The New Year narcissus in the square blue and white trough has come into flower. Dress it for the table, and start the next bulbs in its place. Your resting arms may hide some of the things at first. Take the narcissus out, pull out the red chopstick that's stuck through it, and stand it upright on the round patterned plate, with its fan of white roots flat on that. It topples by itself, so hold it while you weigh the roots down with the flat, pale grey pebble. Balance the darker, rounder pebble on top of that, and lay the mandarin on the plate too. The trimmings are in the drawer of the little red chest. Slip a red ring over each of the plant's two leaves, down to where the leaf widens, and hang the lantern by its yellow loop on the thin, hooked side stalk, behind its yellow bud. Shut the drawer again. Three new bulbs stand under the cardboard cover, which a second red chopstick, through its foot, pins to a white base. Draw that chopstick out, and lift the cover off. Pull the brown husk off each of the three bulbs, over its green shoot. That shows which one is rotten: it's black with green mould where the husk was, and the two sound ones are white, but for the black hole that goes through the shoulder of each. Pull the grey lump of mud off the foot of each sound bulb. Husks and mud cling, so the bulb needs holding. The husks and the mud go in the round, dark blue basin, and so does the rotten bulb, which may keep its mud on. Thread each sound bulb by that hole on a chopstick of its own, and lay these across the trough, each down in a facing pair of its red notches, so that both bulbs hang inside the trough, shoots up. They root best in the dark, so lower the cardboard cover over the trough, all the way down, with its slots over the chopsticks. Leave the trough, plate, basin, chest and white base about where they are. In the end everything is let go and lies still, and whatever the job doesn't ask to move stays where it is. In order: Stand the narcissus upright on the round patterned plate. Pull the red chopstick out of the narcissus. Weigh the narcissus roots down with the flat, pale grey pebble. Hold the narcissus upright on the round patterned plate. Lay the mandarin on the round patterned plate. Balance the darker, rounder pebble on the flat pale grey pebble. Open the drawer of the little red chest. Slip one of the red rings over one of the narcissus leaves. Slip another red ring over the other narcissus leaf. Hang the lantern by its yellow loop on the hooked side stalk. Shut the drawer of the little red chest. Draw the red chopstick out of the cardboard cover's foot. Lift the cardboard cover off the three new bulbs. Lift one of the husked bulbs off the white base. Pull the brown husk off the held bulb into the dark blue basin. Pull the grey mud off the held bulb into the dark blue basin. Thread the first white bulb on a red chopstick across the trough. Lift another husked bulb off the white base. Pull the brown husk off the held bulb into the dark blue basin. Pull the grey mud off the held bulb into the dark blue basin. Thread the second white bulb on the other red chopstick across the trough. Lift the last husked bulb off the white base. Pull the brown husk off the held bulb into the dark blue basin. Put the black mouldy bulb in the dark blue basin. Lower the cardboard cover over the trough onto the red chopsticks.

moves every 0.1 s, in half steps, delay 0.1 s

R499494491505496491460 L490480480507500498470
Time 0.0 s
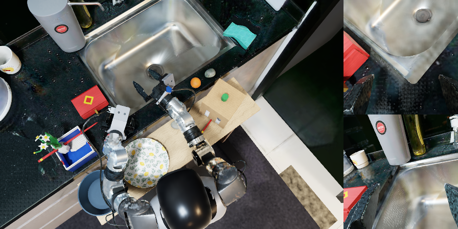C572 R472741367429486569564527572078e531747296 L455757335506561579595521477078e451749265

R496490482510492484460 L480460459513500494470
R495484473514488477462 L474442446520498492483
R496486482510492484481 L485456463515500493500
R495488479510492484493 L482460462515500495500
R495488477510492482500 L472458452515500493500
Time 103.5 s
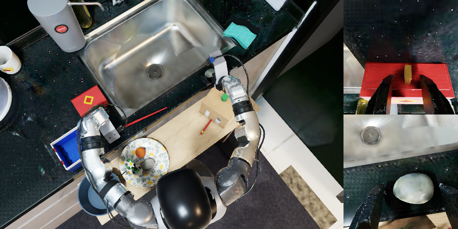C572 R538763380466568564589501546067e563723309 L429759337470587538419497441032e446717278

R499482510508500501500 L499494502
R499482510508500501500 L499494502
R499482510508498501500 L499496502
R499484508506498502500 L499496502
R499484508506500502500 L499496502
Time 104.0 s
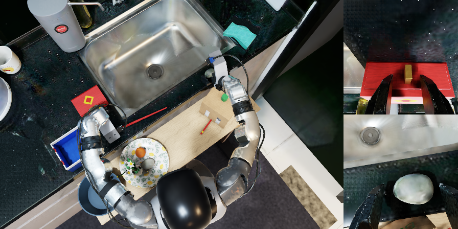C572 R538763380465568564589501546067e563723309 L429759338469587538419497441032e446717278

R501484509506500500500 L499496502
R500482511508500501500 L499496502
R499482510508500501500 L499496502
R499482510508500501500 L499496502
R499482510508500501500
R499484508506498502500
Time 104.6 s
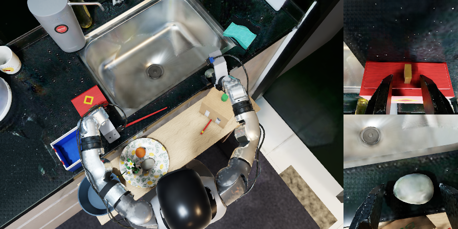C572 R538763380466568565589501546067e563723309 L429759338469587538420498441032e446717278

R499484508506498502500 L501496503
R501484509506500500500 L501496503
R500482511508500501500
R500482511508500501500
R499482510508500501500
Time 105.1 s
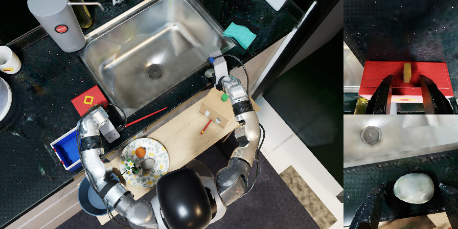C572 R538763380466569564589501546067e563723309 L429758338469587538420498440032e446717278

R499482510508500501500
R499482510508498503500
R499482508506498502500
R501484509506500500500
R500484511506500500500
R500482511508500501500
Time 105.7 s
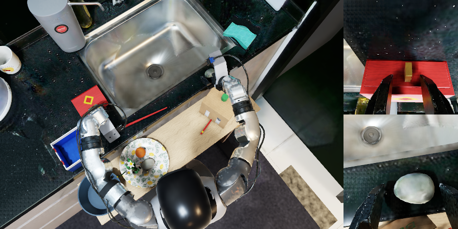C572 R538763379465569564589502546067e563723309 L429758338470587538420498441032e446717278

R500482511508500501500
R499480510508500501500
R499482510508500501500
R498480512508498503500 L501506496498502499500
R500478513509498503500 L500512494
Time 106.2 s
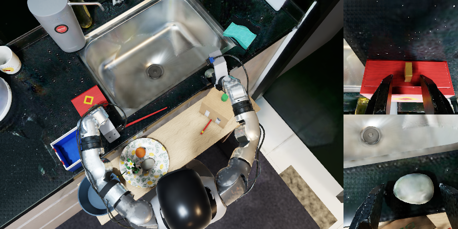C572 R538763380466568564589501546067e563723309 L429758338470587538419498441032e446717278

R501476515509500503500 L501516492496504501500
R499476515512498502500 L500512494
R500478513510500501500 L499508496
R498478512510500501500 L499508497
R501482509508500501500 L497506497
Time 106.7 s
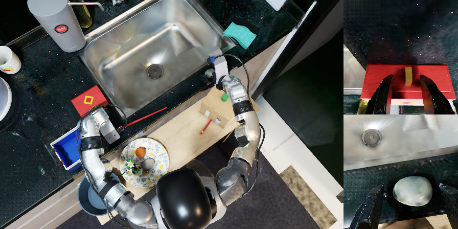C572 R538762380465567565588501547067e563723309 L430759337471588538418498442032e446717278

R499484508506500500500 L497506497
R501486509 L497504497
R504486508 L497504497
R501486509506500502500 L499504497
R499484508506498502500 L499504497
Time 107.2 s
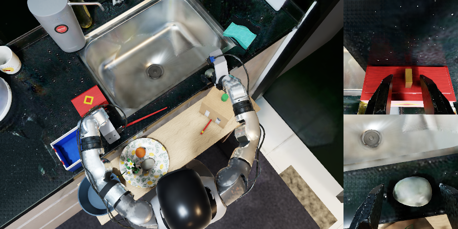C572 R538762380465567566589501546067e563723309 L430760337471588538418498442032e446717278

R501484509506500500500 L499504497
R499484508508500501500 L499504497
R500480511508500501500 L497504497
R497480509508498503500 L497504497
R501484509506500500500 L497504497
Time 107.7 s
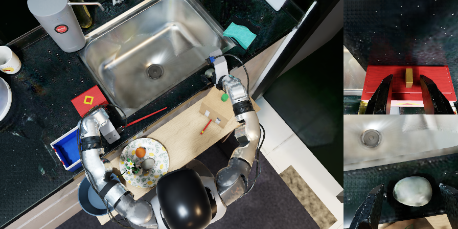C572 R538762380465567565589501546067e563723309 L430760337471588538418497443032e446717278

R501484509506500500500 L497504497
R501484509506500500500 L497504497
R501482509506500500500 L499502497
R500482511508500501500
R500482511508500501500
R499482510508500501500
R499482510508500501500
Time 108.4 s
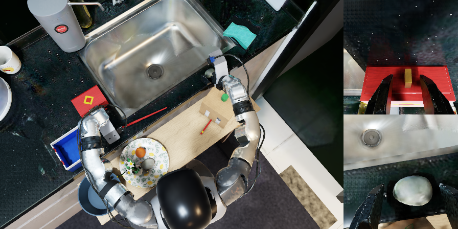C572 R538762380465567565589501546067e563723309 L430760337470588537418497443032e446717278

R499482510508498501500
R499482508506498502500
R499482508506498502500
R501484509506500500500
R500482511508500501500
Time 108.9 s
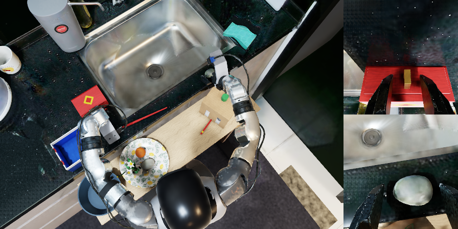C572 R538762380464567565588502547067e563723309 L429760337470588537418497442032e446718278

R500480511508500501500
R499480510508500501460 L500500500500500500468
R500480511508500501460 L500500500500500500468
R499480510508500501460 L500500500500500500482
R499482510508500501460 L500500500500500500494
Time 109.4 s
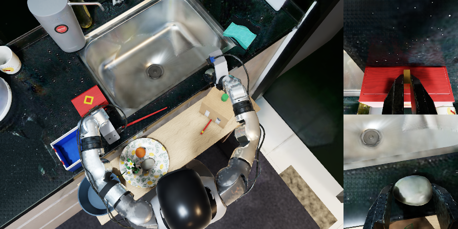C572 R538762380465567565589501546046e563723309 L429760337470588537418497442007e446718278

R499482510508500501460 L500500500500500500494
R499480510508498503460 L500500500500500500494
R499482510508498503490
R499482508508500503490
R500480511508500501490
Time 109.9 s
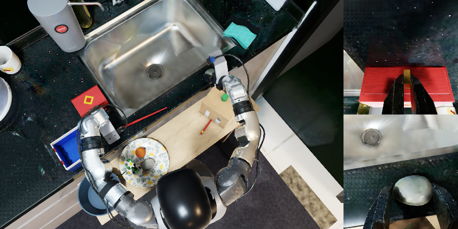C572 R538762380465567565589502546046e563723309 L429760337470588537418497442007e446718278

R499480510508500501490
R501482509506500500490
R500482511508500501490
R500482511508500501490
R500480511508500501490
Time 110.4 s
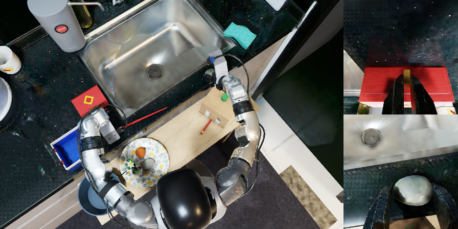C572 R538762380465567565589501546046e563723309 L429760337470588537418497442007e446718278

R499482510508498501490
R499482510508498501490
R500482511508500501490
R500482511508500501490
R500482511508500503490
R499482510508500503490
R500482511508500501490
R500480511508500501490
R500482511508500501490
R499482510508500501490
R499480510508500503490
R499480510508498503490
R499482510508498503490
R500482511508500501490
R500480511508500501490
R500482511508500501490
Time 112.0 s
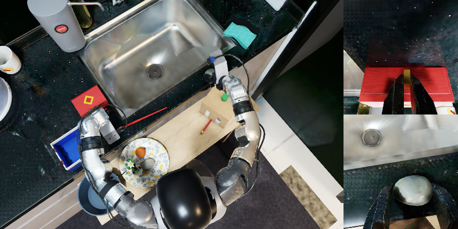C572 R538762380465567565589502546046e564723308 L429760337470588537418497442007e446718278

R499482510508498501490
R497454497508496501490 L505500491498500499494
R493428485508494501490 L512502483495500496494
R488434485508494503490 L513502486
R469458468505486504490 L512502485
R459474454508480503490 L512502483495500496494
R446470441510474501490 L515502482495500496494
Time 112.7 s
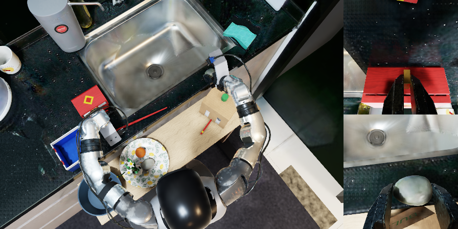C572 R536755374462568563585499552046e568722307 L431759334471589536419497442007e444719276

R456468461509482503490 L511504487
R458470462509482503490 L509504486495500496494
R459478454509480503490 L512506483493500495494
R450482438509474503490 L515506480493500495494
R463478460509482505490 L512508485495502496494
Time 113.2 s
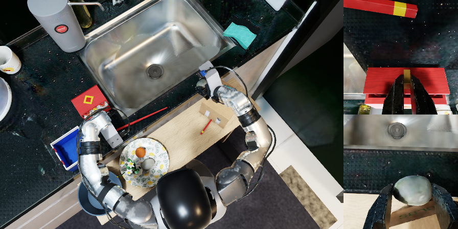C572 R525754360451567556574498567046e572725303 L434759331473590533419497441007e443720274

R463480460509482505490 L512508485495502496494
R463488453508480503490 L512508483493502495494
R453492439508474503490 L515508480493500495494
R465488460507482505490 L512508485495500496494
R468492459507482505490 L512506485495500496494
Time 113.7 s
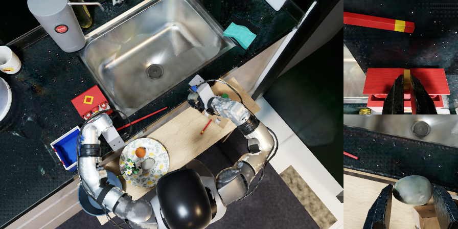C572 R518755349443566549563497577046e574727300 L435759329474591531419497442007e441720272

R462500451505478504490 L512506483493502495494
R454504437505474504490 L514506479493502495494e491490488
R464498458504482506490 L510506484495502496494e491488488
R467502456502482505490 L514508484495502496494
R465508449503478503490 L514508484493500495494
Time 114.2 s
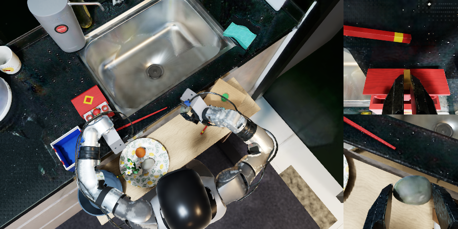C572 R512757339437566540551496586046e574729299 L437759326476592529419497442007e440719270

R457514436502474505490 L515506480493500495494
R467506456502482505490 L512508485495500496494
R468508459503482503490 L508508490
R465514449503478503490 L504506495e499484497
R458518439503474503490 L503504497e498482499
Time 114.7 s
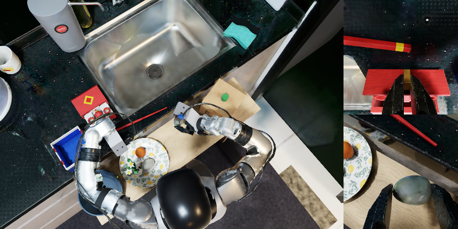C572 R505762326431567527535498594046e573732298 L439759324477593527419497442007e439719269

R470510458502482505490 L503506497
R470514458502482505490 L503506499
R467520450502480505490 L501504498
R459524437501474504490
R469514455501482504490
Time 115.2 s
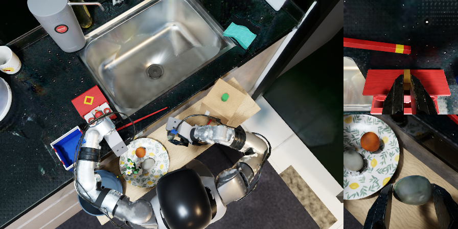C572 R498768314427567515519499598046e571736298 L439760324477593527419497442007e439717269

R472516454501482503490
R465518448501478504490 Le500486500
R460522439501474504490 Le500486500
R466512458502482505490
R470508464502484505490
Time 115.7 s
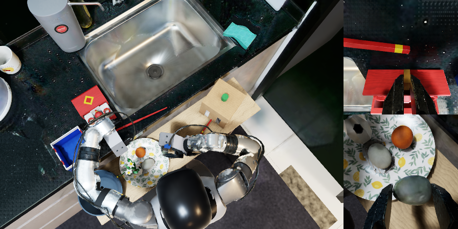C572 R492774302427569502504501600046e567740298 L439760323478594527418497442007e439715269

R473506467502486505490
R475506470502486505490
R477502475502488507490
R479500480502492507490
R480498485502492507490
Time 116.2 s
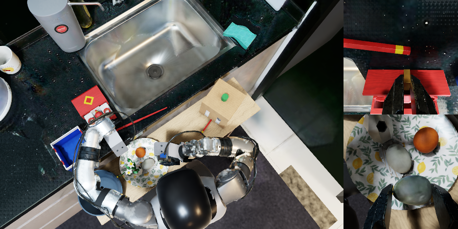C572 R489777296428569495494501600046e563743298 L439760323478594527419497442007e439715269

R481496487502494507490
R482496490502494505490
R482496485500494506490
R483496488500494506490 Le502488501
R487494493502496507490 Le502488501
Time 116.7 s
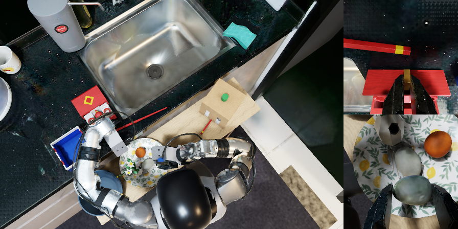C572 R487779293428569492490501600046e562744298 L439760323478594527419497442007e439715269

R487490495502498507490
R488488498502498507490
R490488499502498507490
R492490499
R491490501502500507490
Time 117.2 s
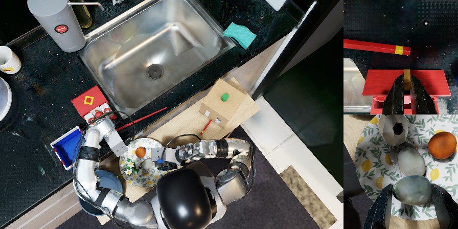C572 R487779292428569491489501599046e561744298 L439760323478594527419497442007e439714269

R489488500502500507490
R491488501500500506490
R491488501500500506490
R491488501500500506490
R490488503502500507490
R491488501502500507490
R491488501502500507490
R491488501502500507490
R492488499500500506490
R492488499
R492488499500500506490
R491488501502500507490
R491488501502500507490
R491488501502500507490
R492488499500500506490
R492488499500500506490
R492490499
R492490499
R492490499
R492490499
R480490495 L500500500500500500532
R468490495 L500500500500500500532
R463494496 L502498501500500500523
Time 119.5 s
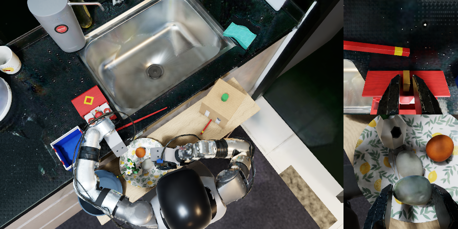C572 R484778292426567492489500599046e560744298 L439760323478594526418497442032e439714269

R472500496 L501498503500500500505
R480500495
R484502497
R484504498
R482504498
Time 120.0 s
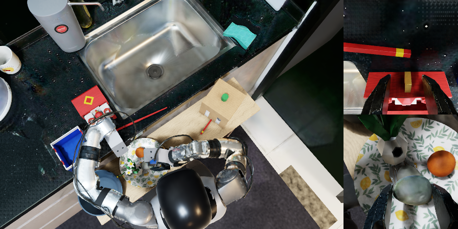C572 R479778291427568492490501599046e554746299 L439761323478594526418496443037e439714269

R487502500
R487502500
R485504501
R485504501
R489500502
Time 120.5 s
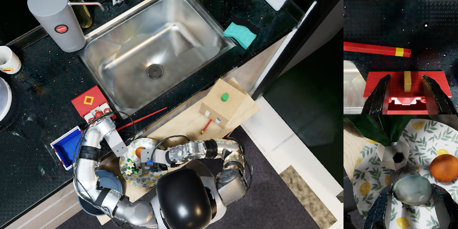C572 R477780291427568492490501599046e552747299 L439760323478594526418496443037e439714269

R493498502
R494496500
R492494499
R494494498
R494494500
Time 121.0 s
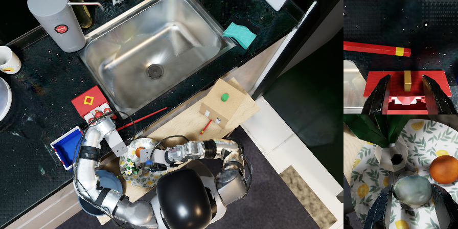C572 R477780291427568492490501599046e551747299 L439760323478594526418496443037e439714269

R496494501
R496494501
R496494501
R496496501
R496494501
R496496501
R496496499
R496496499
R496496499
R496496499
R496496499
R496496499
R496496499
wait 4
R500502500
R502504501
R502506501
R504510501
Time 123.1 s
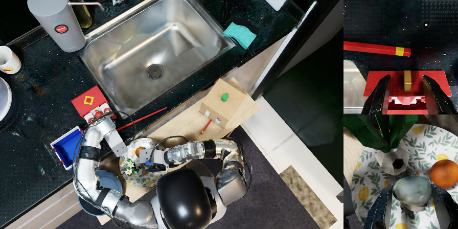C572 R476780291426567492489500599046e551747299 L439760323478594526418496443037e439714269

R504512501
R506514502
R506510502
R506508502
R504508499
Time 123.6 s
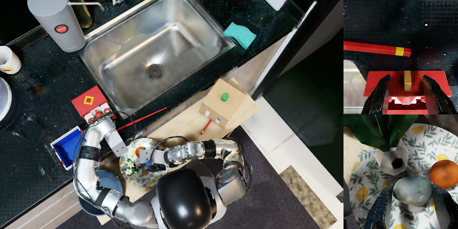C572 R476780291426566492489499599046e551747299 L439760323478594526418496443037e439714269

R504508499
R506508502
R506508502
R504508499
R504508499
R506508500
R506508502
R504506501
R504508499
R506508500
R506506500
R504506499
R504506499
R504506499
R506506500
R506508500
R504506499
R504506499
R504508499
R506508500
R504506499
R504506499
R504506499
R506508500
R506508500
R506510500
R507510498
R509512499
R509512499
R509512499
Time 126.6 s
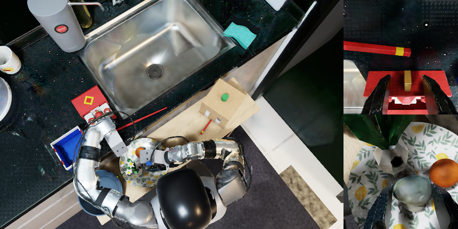C572 R476781291426566492489499599046e552747299 L439760323478594526418496443037e439714269

R507512498
R507514498
R507514498
R509514499
R500500500500500500490
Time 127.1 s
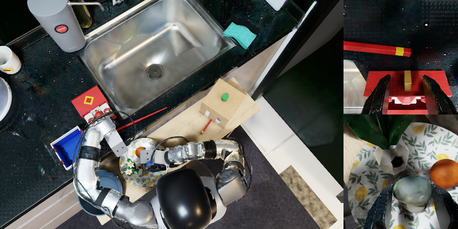C572 R476781291425566492488499599046e552747299 L439760323478594526418496443037e439714269

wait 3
R506500502
R508498503499502497490
R507498498497502497490
R507500498
R505502498
R503504497
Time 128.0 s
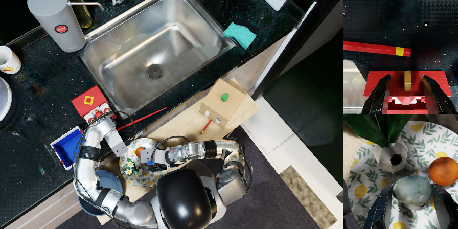C572 R477781292426566492489499599046e552747299 L439760323478594526418496443037e439714269

R503504497
R503504499
R503504497
R503504497
R503504497
R503504497
R503504497
R503504497
R503504497
R501502496
R501502498
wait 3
R501504498
R501504498
R500506500
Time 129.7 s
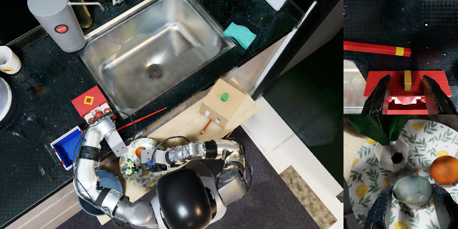C572 R477781291425566492489500599046e553747298 L439760323478594526418496443037e439714269

R500504500
R502504501
R504504501
R502504501
R502504501499500497515
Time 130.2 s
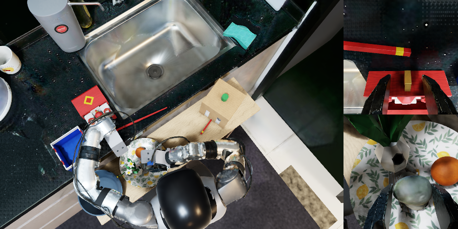C572 R477781291425566492489500599046e553747298 L439760323478594526418496443037e439714269

R502504501499500497515
R504504501499500497512
R501504503
R501504503
R501504503
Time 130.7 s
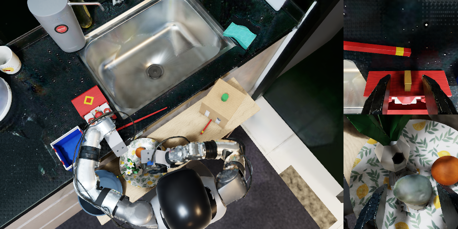C572 R477782291426566491489501599059e553747298 L439760323478594526418496443037e439714269

hold
hold
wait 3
R508492501501500498511 L501478498
R514480503501500498511 L503458497
R522462503500500500506 L505442510504500501500
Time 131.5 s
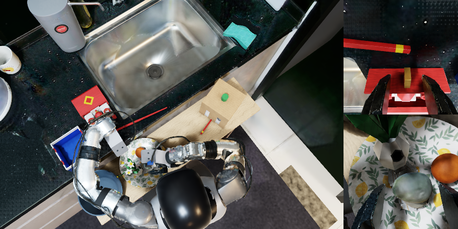C572 R478781291427567491489501599069e554746299 L439757323477594527418496443037e440713270

R529452502 L504440525507500505500
R528442512499498508500 L502466549514500509500
R521436520499496515500 L501494568517498512500
R514444522497496516500 L494510566518496515500
R493442533495494526500 L487506538511494510500
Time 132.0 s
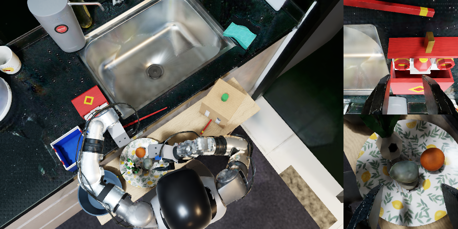C572 R484771295424564491489501599070e560742300 L443750335473589536417498444037e443710274

R478442550494492534500 L483504511504496506500
R475450555497496533500 L489506500
R474450563499496534500 L494506498
R472446567498494535500 L492506497
R478452564500496532500 L494506498
